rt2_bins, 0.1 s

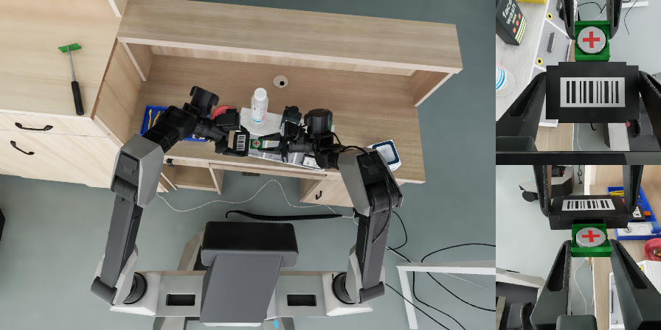R 392 -62 245, 7 98 -21, 100 -7 -1, 31. L 396 -6 248, -6 -83 -56, -100 7 1, 76. Camera 54 -10 1018, 33 -1 -94, 0 -100 1

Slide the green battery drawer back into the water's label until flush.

0 128 129 128 128 128 128 255 128 128 128 128 128 128 171
